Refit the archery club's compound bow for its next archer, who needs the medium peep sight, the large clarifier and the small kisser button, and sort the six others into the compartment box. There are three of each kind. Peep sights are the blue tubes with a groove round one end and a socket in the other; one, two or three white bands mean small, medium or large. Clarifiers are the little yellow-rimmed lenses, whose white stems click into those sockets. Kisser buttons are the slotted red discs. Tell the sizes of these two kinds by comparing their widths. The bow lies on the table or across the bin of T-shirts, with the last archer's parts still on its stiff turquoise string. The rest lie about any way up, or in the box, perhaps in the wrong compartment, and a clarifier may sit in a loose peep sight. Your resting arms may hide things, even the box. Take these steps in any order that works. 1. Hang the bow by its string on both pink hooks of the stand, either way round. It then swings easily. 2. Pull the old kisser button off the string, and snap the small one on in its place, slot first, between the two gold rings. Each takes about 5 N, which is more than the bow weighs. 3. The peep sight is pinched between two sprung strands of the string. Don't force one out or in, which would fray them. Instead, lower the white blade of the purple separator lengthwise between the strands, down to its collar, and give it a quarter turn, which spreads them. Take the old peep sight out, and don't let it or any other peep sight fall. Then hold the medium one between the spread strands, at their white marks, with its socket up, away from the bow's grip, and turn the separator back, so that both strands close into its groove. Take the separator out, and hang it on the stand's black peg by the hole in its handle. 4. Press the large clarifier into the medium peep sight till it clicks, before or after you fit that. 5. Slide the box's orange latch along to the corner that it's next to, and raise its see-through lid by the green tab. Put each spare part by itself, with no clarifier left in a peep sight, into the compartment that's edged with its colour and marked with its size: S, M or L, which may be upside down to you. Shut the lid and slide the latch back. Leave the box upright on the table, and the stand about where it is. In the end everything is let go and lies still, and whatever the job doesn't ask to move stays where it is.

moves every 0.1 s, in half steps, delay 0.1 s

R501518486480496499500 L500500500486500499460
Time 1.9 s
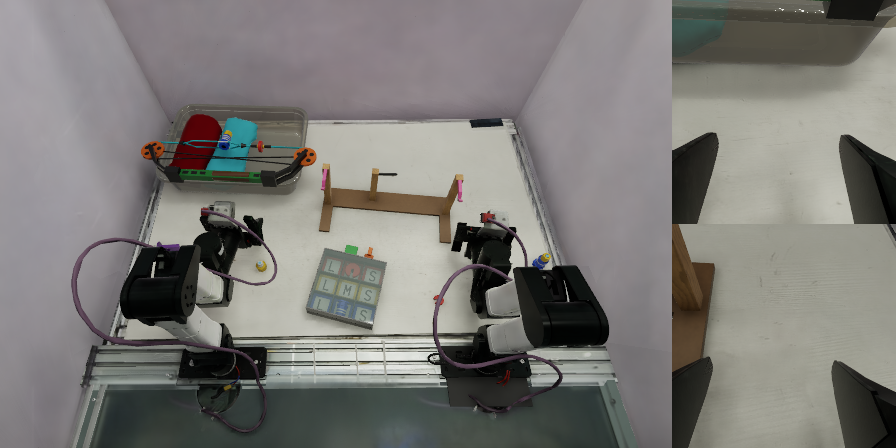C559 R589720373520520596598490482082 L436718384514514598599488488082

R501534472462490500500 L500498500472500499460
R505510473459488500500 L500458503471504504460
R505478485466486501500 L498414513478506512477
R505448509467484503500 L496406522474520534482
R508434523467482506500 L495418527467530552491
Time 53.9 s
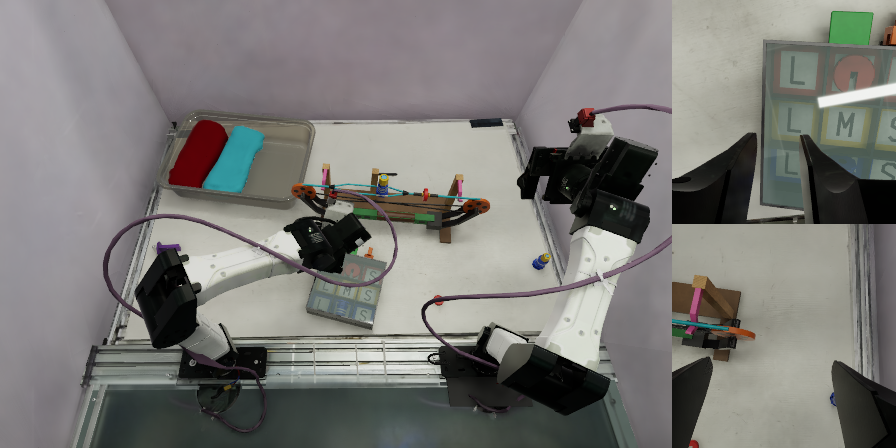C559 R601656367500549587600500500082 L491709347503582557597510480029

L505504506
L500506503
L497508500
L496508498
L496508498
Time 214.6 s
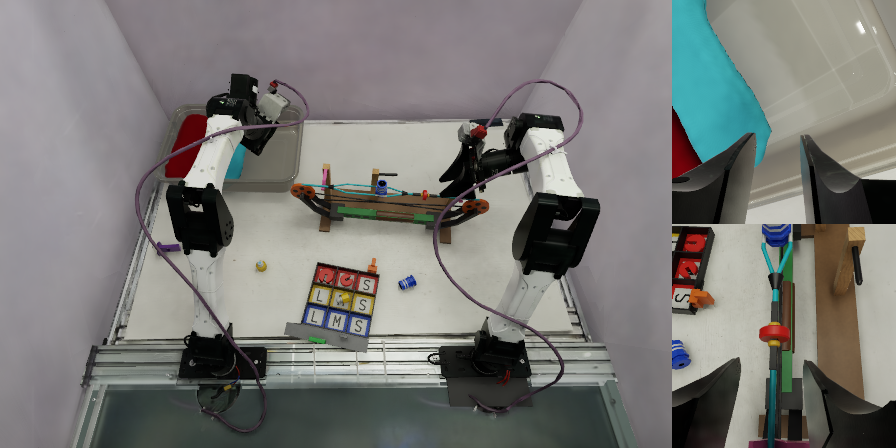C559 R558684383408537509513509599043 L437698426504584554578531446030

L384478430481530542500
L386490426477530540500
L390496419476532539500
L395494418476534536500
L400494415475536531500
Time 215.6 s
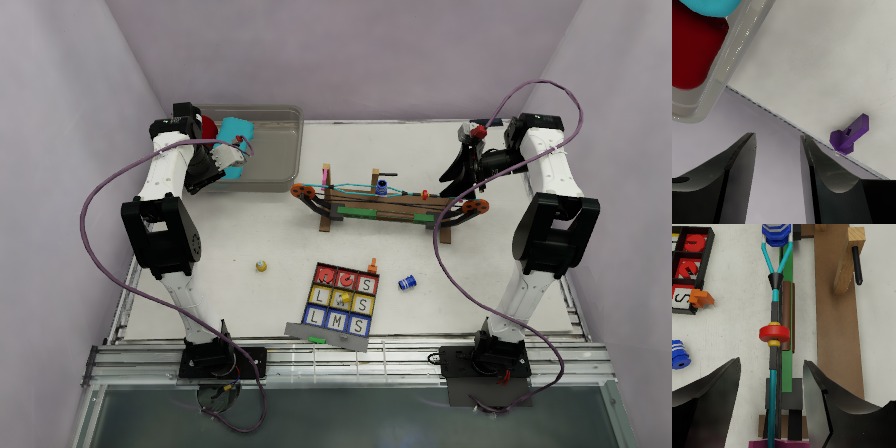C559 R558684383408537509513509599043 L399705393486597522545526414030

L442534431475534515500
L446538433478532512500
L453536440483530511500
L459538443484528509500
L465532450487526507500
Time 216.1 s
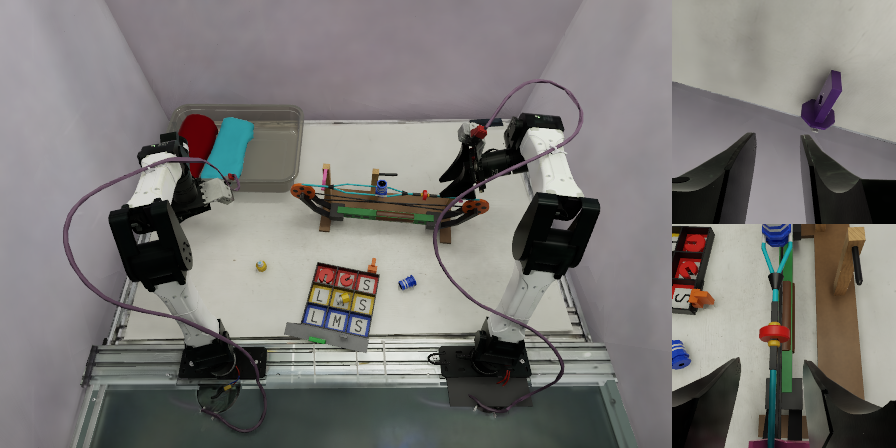C559 R558684383408537509513509599043 L390716377485599505531510405030

L471528456488524505500
L476520465491520505500
L480514469494516505500
L485506478496512504500
L488500484498510504500
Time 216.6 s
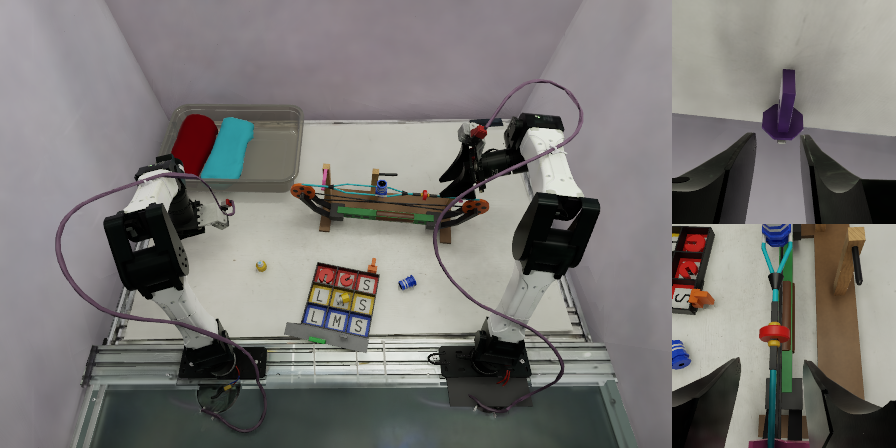C559 R558684383408537509513509599043 L387723368484599497522501402030

L488496492500506503500
L492492497501506504500
L492490500
L493490501
L493490501
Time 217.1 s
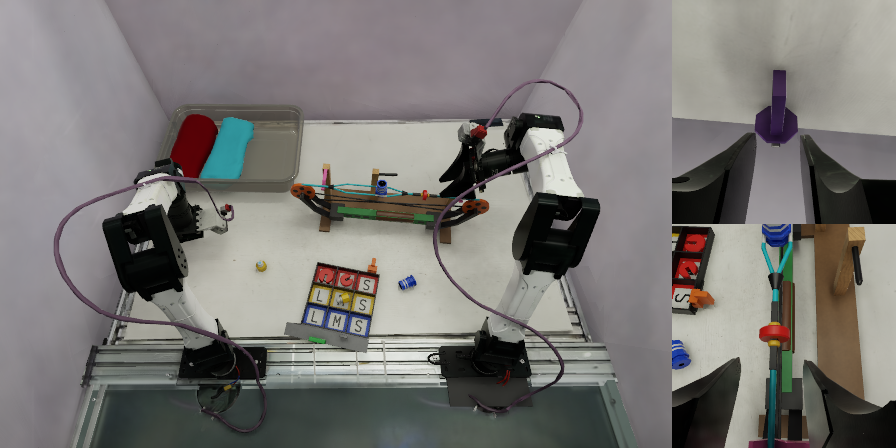C559 R558684383408537509513509599043 L386724367484599497521501402030

L494488503
L496490501
L496492501
L497496500
hold
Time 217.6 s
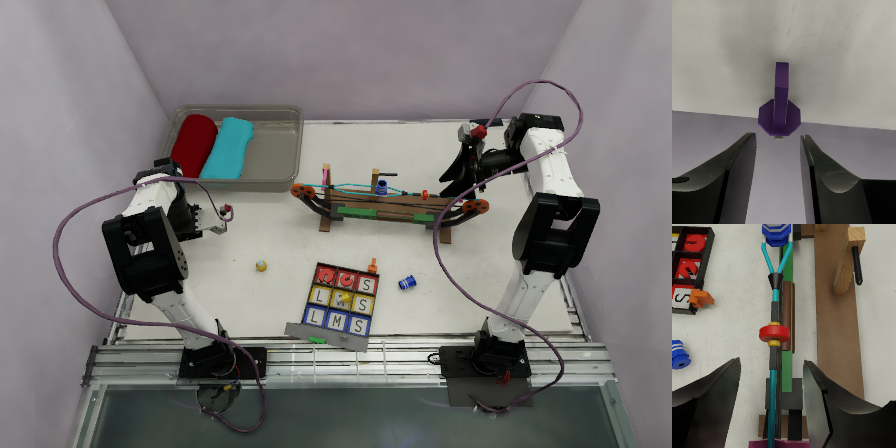C559 R558684383408537509513509599043 L386722367482598499519502402030

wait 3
L503510503501502499500
L507518507501506499500
L510532507503510497500
L512542508503512497500
L511544506503510497500
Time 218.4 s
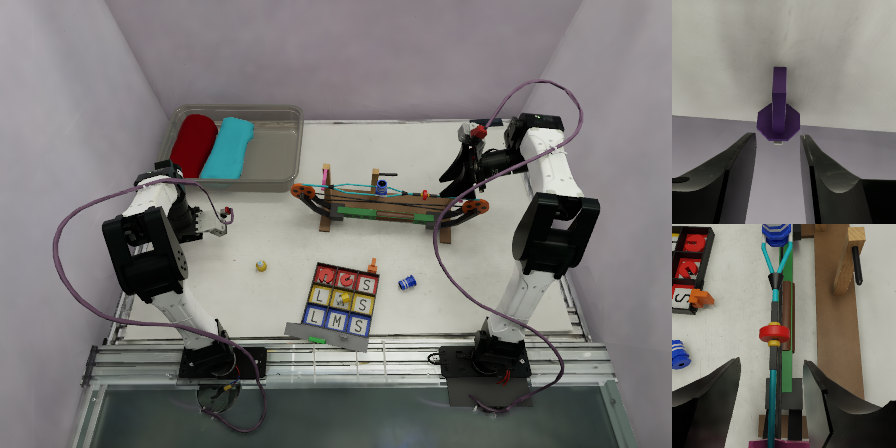C559 R558684383408537509513509599043 L386725367482598499516502401030

L510540507503508497500
L504536507
L501536507501502499500
L503536503
L504536499497500497500
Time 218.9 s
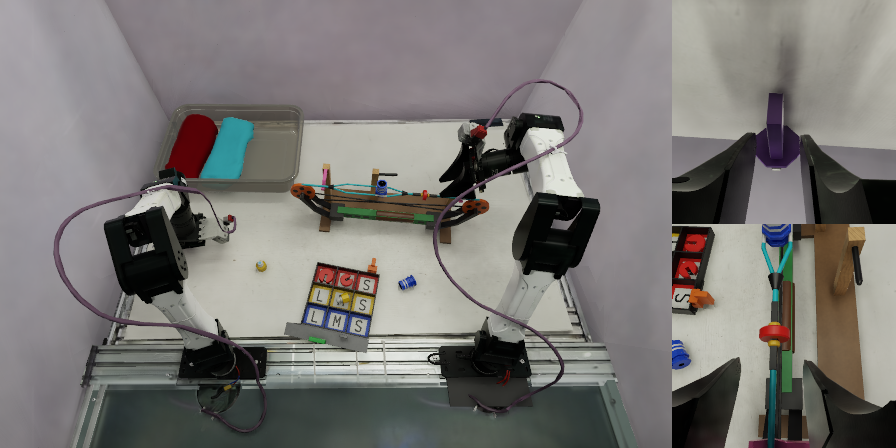C559 R558684383408537509513509599043 L386729366481598501514504401030

L506532497496500496500
L506528497495500494500
L504524499496500496500
L506522497496500496500
L506520497496500496500
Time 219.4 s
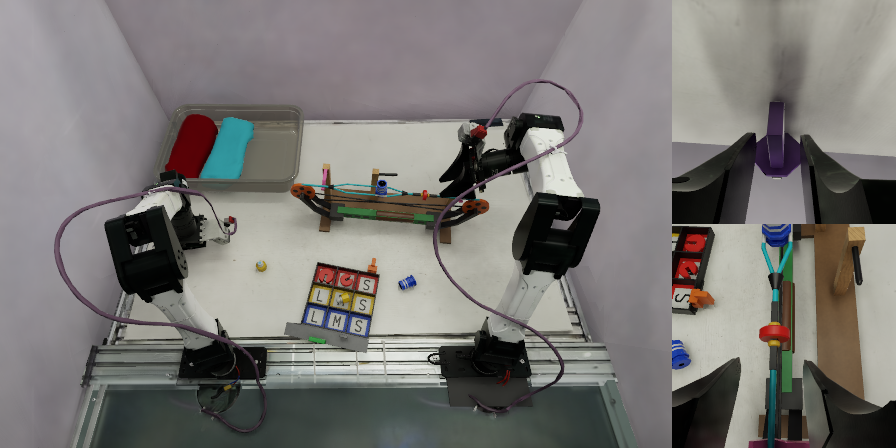C559 R558684383408537509513509599043 L385731367481598501514504401030

L506520497496500496500
L507520496496500496500
L506514497
L504506499
hold
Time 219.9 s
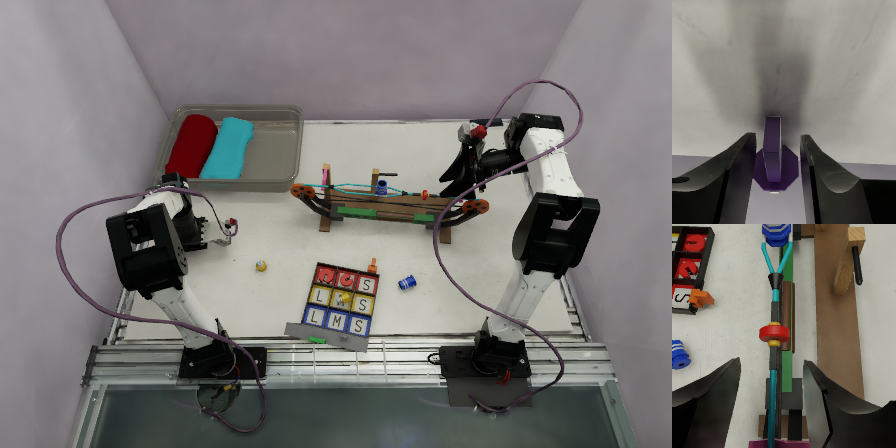C559 R558684383408537509513509599043 L386734366483599499514502401030

hold
hold
hold
R490496504 L500498500500500500469
R481494506 L499498501500500500469
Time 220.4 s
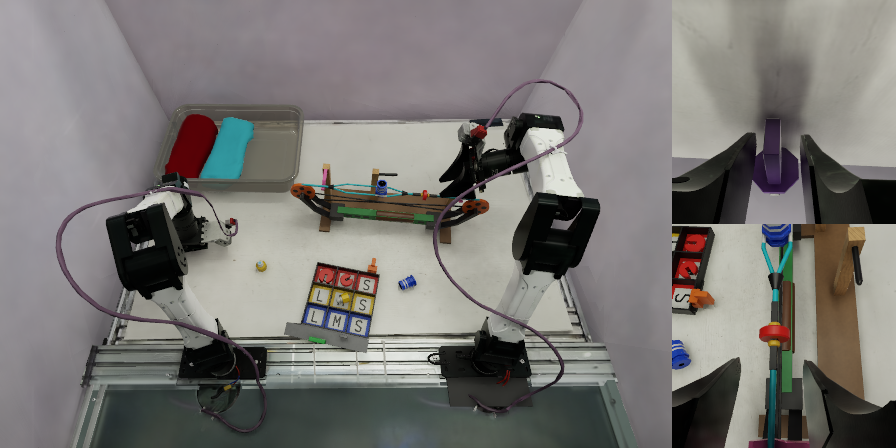C559 R558684383408537509513509599043 L386734366483599499514502401021

R468486513501502499500 L499498501500500500479
R455478519506502497500 L500498503500500500491
R438466524511502498500 L499498501500500500491
R428458525514504498500 L499498501500500500491
R420458525517504501500 L501490499
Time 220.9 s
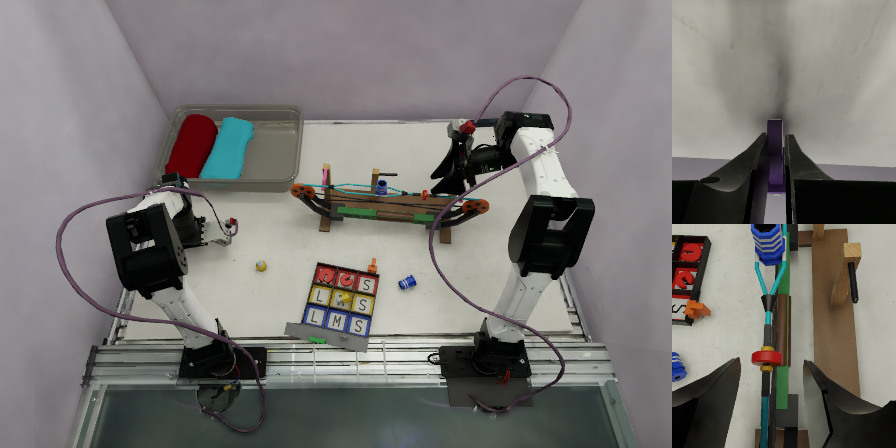C559 R550682385408538509513508599043 L386734366483599500514502401010

R417464525518504505500 L502480496497500500491
R421476521517504506500 L506462497
R429484517515504508500 L510444499497498497491
R441486513514504506500 L518424516506496495491
R453484508514502506500 L526410531514492492491
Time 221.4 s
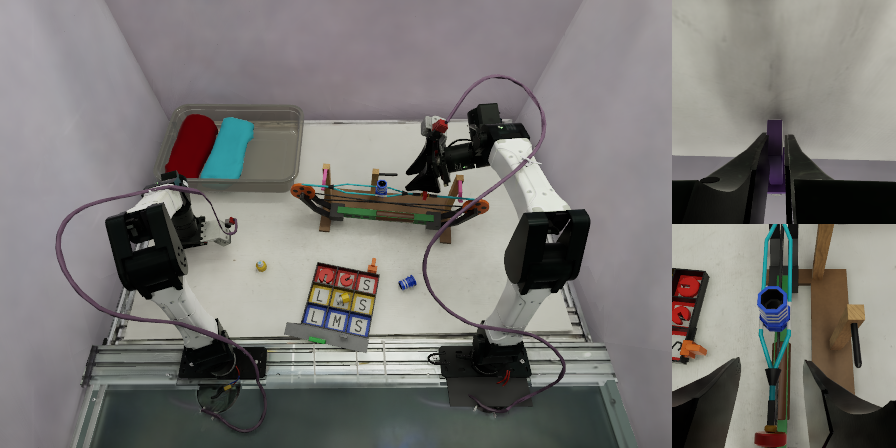C559 R535680385407535510512504599043 L387731366485599497514499401010

R466486504513502505500 L539398546523488487491
R473488500511502503500 L554390559529486481491
R483488502510502502500 L568386568534484477491
R488486505511502500500 L578386567535482473491
R493484507510502499500 L589390570538482468491
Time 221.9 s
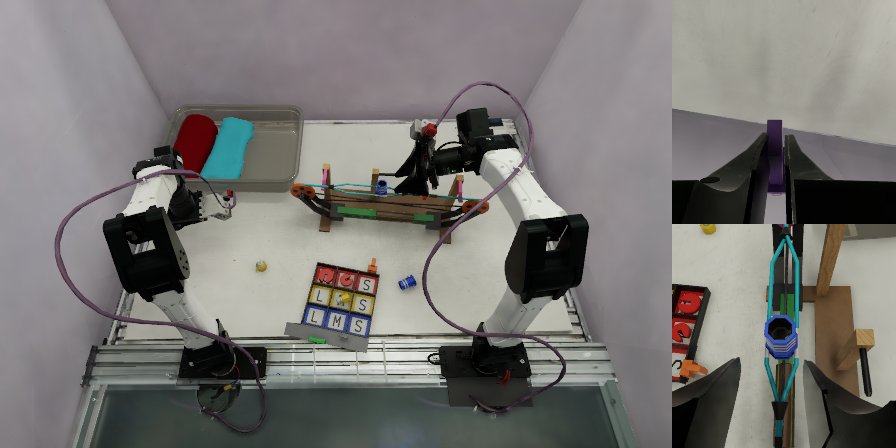C559 R530680384406532510512504599043 L393715378494599512521513403010

R496488504510502499500 L597394574540482463491
R497488503509502498500 L610406581543484458491
R497488503510500499500 L617414586544486454491
R497488503507500499500 L624426587543488449491
R497492503 L626426593545490448491
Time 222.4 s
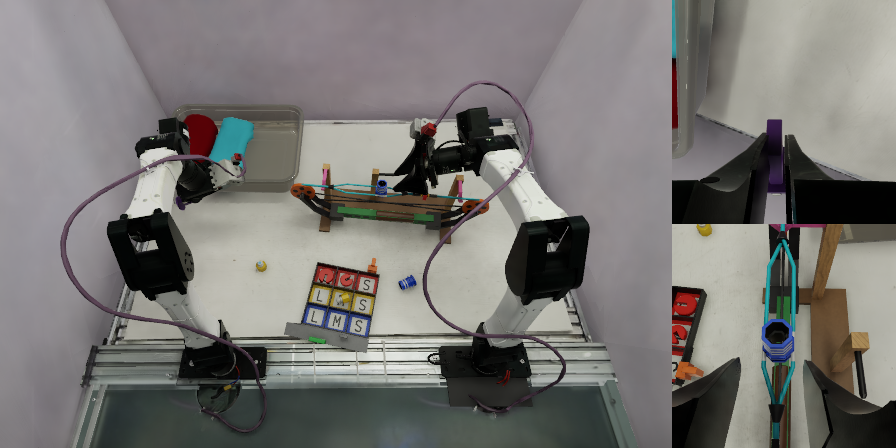C559 R530679385406532511512501599043 L410704391513594531532525409010

L630424595543492447491
L633420592542496445491
L638416585538500441491
L640414578535502441491
L643412570531506439491
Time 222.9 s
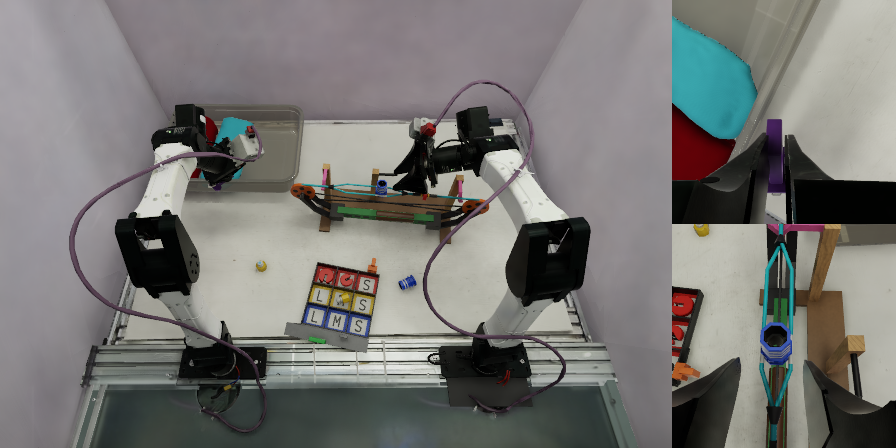C559 R530679385406533512512500599043 L432696403537580547543530415010

L645410563528510439491
L648408552524514437491
L648404543521518437491
L647398530518522440491
L648392522515524440491
